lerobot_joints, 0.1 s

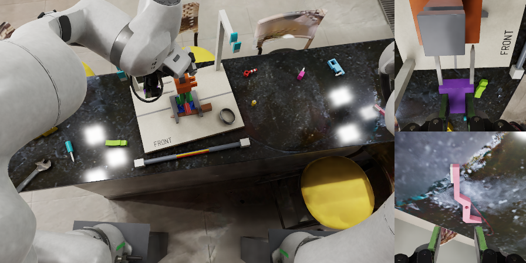R joints -1 26 -31 -118 -4 136 -67, 462 -640 81, -22 -19 -96, 67 -74 0, 40. L joints -5 1 -16 -131 13 120 44, 447 171 185, -10 25 -96, -95 -32 2, 18. Camera 75 5 917, 32 2 -95, 4 -100 -1
{"right_j1.pos": -0.9, "right_j2.pos": 26.3, "right_j3.pos": -30.5, "right_j4.pos": -118.1, "right_j5.pos": -4.1, "right_j6.pos": 135.6, "right_j7.pos": -66.7, "right_grip.pos": 47, "left_j1.pos": -4.9, "left_j2.pos": 0.6, "left_j3.pos": -16.5, "left_j4.pos": -130.7, "left_j5.pos": 13.0, "left_j6.pos": 119.9, "left_j7.pos": 44.3, "left_grip.pos": 21}

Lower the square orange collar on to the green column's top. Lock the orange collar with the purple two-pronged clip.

{"right_j1.pos": -3.2, "right_j2.pos": 27.9, "right_j3.pos": -29.0, "right_j4.pos": -117.1, "right_j5.pos": -1.8, "right_j6.pos": 137.5, "right_j7.pos": -69.7, "right_grip.pos": 47, "left_j1.pos": -5.0, "left_j2.pos": 1.0, "left_j3.pos": -16.4, "left_j4.pos": -130.6, "left_j5.pos": 13.3, "left_j6.pos": 120.7, "left_j7.pos": 44.0, "left_grip.pos": 0}
